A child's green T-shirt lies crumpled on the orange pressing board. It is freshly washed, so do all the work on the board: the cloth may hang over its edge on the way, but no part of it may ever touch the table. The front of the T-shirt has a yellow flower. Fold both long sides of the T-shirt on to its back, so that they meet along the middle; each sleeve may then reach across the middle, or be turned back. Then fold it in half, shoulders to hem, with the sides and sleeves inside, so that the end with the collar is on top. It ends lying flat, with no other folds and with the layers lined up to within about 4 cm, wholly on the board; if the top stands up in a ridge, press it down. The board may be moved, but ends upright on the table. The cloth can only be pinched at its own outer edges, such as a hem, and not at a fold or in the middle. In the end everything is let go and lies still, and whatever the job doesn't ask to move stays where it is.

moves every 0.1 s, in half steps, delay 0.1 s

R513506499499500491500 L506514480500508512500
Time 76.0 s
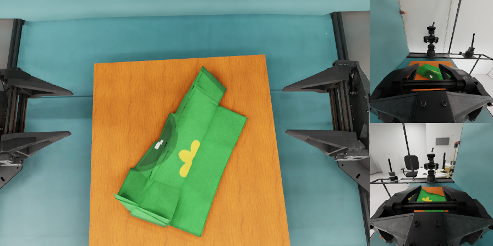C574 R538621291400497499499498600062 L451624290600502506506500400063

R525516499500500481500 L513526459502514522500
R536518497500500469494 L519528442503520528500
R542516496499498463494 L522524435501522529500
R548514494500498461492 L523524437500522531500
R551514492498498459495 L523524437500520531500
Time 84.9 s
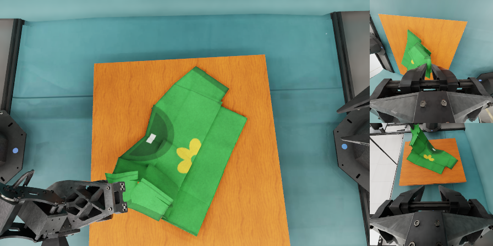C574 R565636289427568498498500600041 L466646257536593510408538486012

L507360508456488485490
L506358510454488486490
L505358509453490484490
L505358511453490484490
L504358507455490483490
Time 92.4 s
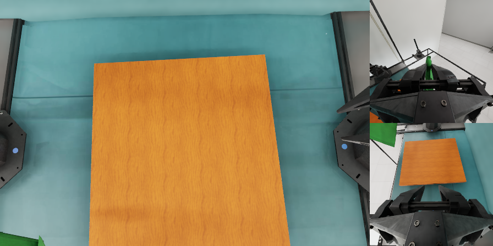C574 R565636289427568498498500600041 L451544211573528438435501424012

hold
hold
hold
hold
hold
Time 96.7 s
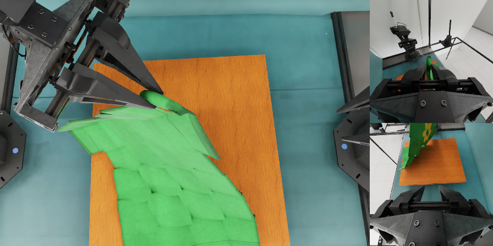C574 R565636289427568498498500600041 L493585282583542463459501409012

L541522536501498502490
L544528539502498503490
L551540549502496503490
L535526535
L533526539501496502490
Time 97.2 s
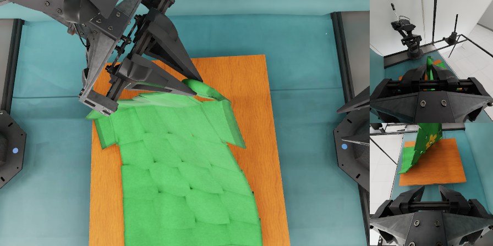C574 R565636289427568498498500600041 L503594289582545465460501408012

L538530543501496502490
L544540550502496503490
L531524540
L527526540500496500490
L530534542501498502490
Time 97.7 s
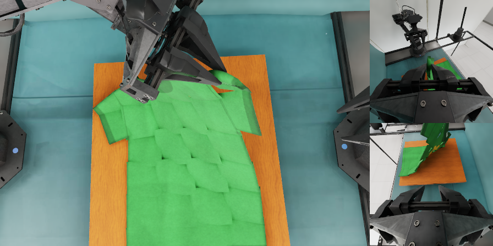C574 R565636289427568498498500600041 L511602296581549467462501408012

L536546551499496503490
L525526541
L519526540501496502490
L520534541
L524548551504496502490
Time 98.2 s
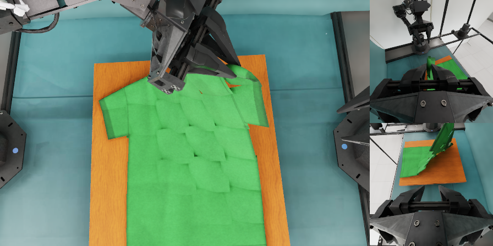C574 R565636289427568498498500600041 L517612303579552468463500407012

L517528543
L516530542501496502490
L518536545503496501490
L520548553502496503490
L513530541
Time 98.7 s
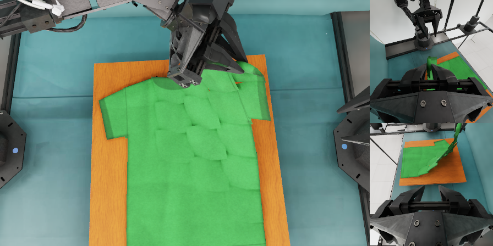C574 R565636289427568498498500600041 L523626312577556471465500406012

L514528543503496501490
L518532545503496501490
L520546553503496501490
L511528545
L512526547501496502490
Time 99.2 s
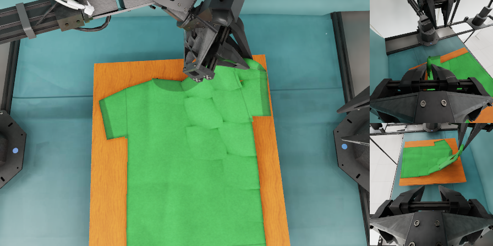C574 R565636289427568498497500600041 L527639319576560474467500406012

L517532548501496502490
L519542554502496503490
L511526542
L512524547503496501490
L515530552504498500490
